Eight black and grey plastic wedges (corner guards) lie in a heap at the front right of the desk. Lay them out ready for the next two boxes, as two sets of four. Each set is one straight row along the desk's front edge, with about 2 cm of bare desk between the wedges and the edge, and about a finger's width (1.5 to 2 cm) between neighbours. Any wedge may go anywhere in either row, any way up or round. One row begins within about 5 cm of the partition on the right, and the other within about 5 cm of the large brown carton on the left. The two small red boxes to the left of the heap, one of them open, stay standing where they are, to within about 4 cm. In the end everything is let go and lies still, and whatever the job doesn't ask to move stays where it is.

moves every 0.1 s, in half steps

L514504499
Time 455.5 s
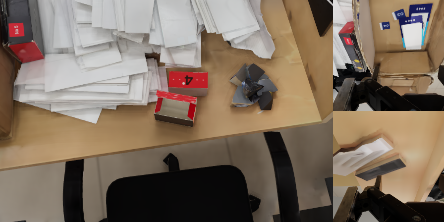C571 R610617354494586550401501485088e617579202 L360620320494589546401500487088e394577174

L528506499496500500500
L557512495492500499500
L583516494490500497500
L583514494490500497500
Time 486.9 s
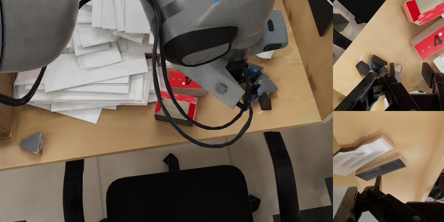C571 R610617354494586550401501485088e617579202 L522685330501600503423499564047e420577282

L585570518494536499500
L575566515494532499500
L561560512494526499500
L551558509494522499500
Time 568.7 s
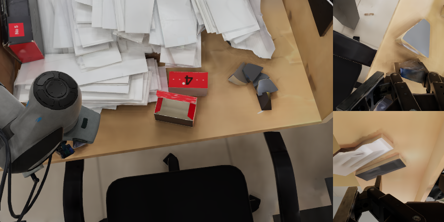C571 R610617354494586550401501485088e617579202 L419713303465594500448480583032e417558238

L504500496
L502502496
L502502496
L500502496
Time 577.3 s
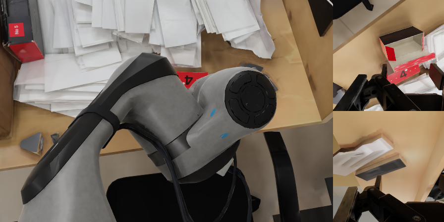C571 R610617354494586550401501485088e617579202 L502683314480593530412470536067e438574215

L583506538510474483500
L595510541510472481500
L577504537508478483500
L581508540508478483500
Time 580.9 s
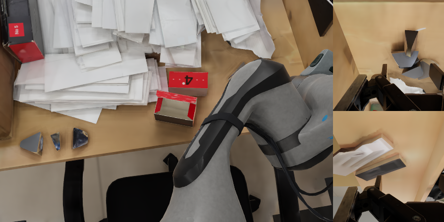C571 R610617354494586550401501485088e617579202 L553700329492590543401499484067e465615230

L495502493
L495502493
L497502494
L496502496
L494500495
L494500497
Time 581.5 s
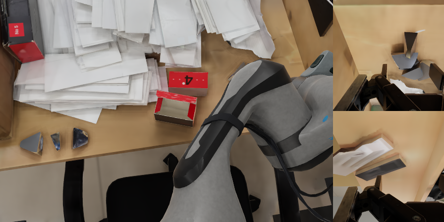C571 R610617354494586550401501485088e617579202 L553701328492590543401499484067e465615230

L494500499
hold
hold
hold
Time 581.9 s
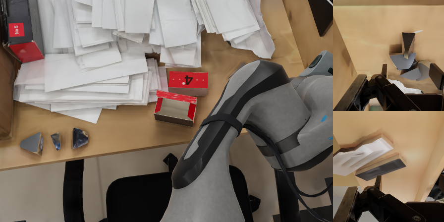C571 R610617354494586550401501485088e617579202 L552701328492590542401498484067e464615229

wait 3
L504504504504498500500
L504506504508496501500
L503516510514488503500
L503526514522480506500
L502538524525476508500
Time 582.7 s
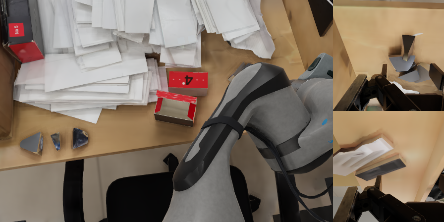C571 R610617354494586550401501485088e617579202 L552702327490590543402499479067e465616229

L501544534529478511500
L505536535525484510500
L505534537519490508500
L502528538516494505500
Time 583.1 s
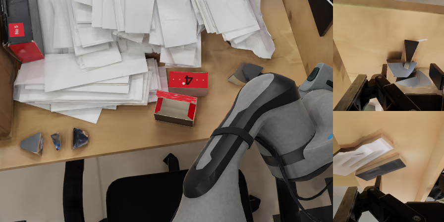C571 R610617354494586550401501485088e617579202 L551708328485586549404498473067e466623229

L500522540512496505500
L503514534510496503500
L505514533510496503500
L505516529510498503500
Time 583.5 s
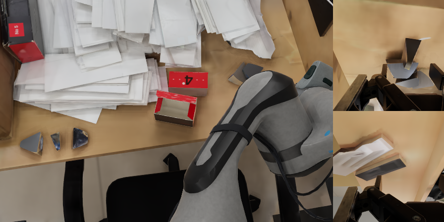C571 R610617354494586550401501485088e617579202 L550709331484586549404498472067e466625231

L506518527510498503500
L506520527510498503500
L506520527508498501500
L508518527508498501500
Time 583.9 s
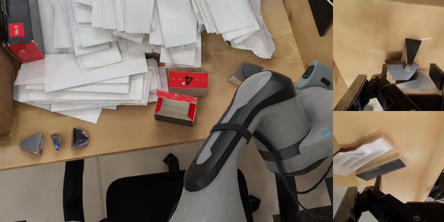C571 R610617354494586550401501485088e617579202 L550711332483585549404497472067e466626231

L510516525508498501500
L510514523508498501500
L512514519508498501500
L510512519508498501500
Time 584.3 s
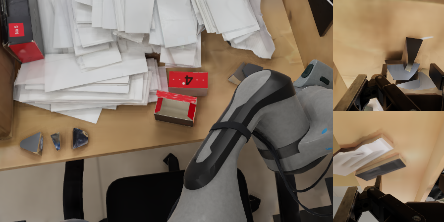C571 R610617354494586550401501485088e617579202 L550711333483585550404497472067e466627232

L510512517508498501500
L510512517508498501500
L508510517508498501500
L509506511
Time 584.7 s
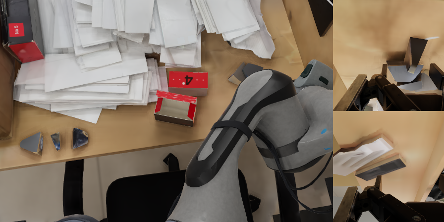C571 R610617354494586550401501485088e617579202 L550713334482584551404497471067e467628234

L510500505
L506494499
L502490496
L498490496
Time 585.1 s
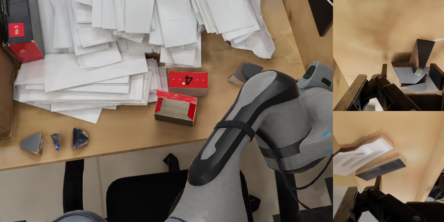C571 R610617354494586550401501485088e617579202 L552714335483583553404498471067e467630235

L494492497
L494494497
L494496495
L496498496
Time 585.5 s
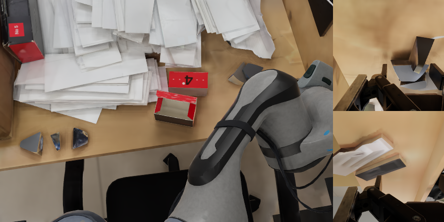C571 R610617354494586550401501485088e617579202 L551713335482583553404498471067e467630235

L496498496
L496498496
L498498496
L496498496
L496498496
L496500498
L496500498
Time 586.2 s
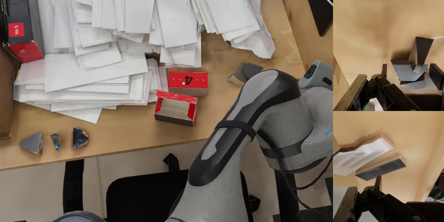C571 R610617354494586550401501485088e617579202 L551713335482583553404498471067e467630235

L496502500
hold
hold
hold
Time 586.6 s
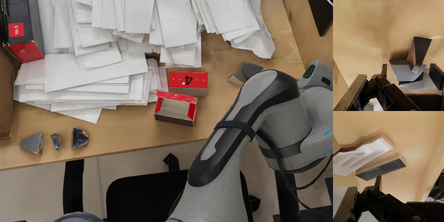C571 R610617354494586550401501485088e617579202 L551713335482583553404497471067e467630234

hold
hold
L502500500498502500460
L502502500498502500460
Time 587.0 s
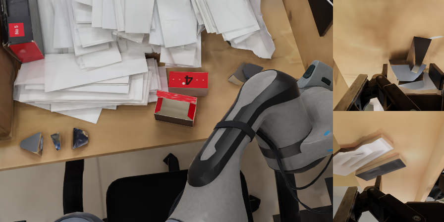C571 R610617354494586550401501485088e617579202 L551713335482583553404497470058e467630234

L502502500498502500460
L502502500498502500460
L500504500498502500460
L502502500500502500460
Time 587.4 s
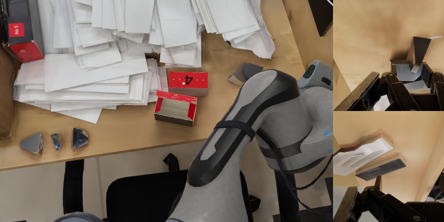C571 R610617354494586550401501485088e617579202 L551713335482583552404497471042e467629234

L502502500500500500460
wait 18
L500496500
L500490498
L501474494
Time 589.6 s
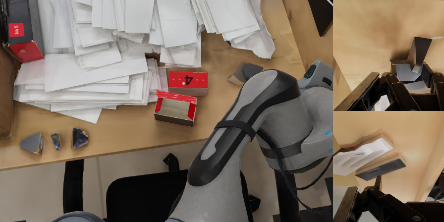C571 R610617354494586550401501485088e617579202 L551713334482583552404497471042e467629234

L501456490
L484430480496500500490
L464404475492500499490
L423390467484502500490
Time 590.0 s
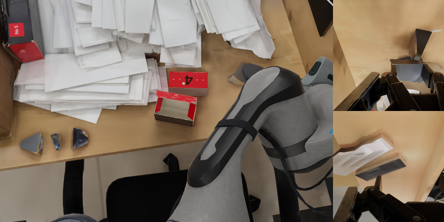C571 R610617354494586550401501485088e617579202 L552706334484584552404499472042e466625233

L384386457474504502490
L393418460476504502490
L380428453472504499490
L374434450470506497490
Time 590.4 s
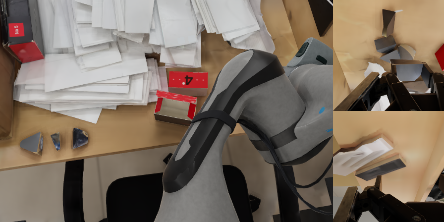C571 R610617354494586550401501485088e617579202 L540692331483588544404495473042e462609225

L370442452472506497490
L372448450470506497490
L378458448470506495490
L408476455476506496490e449424461
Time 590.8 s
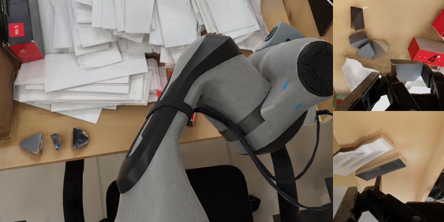C571 R610617354494586550401501485088e617579202 L525683328484593534404493474042e456595221

L410488455476508496490e449430467
L406494455476508496490
L394496452474510496490
L414498458478508494490
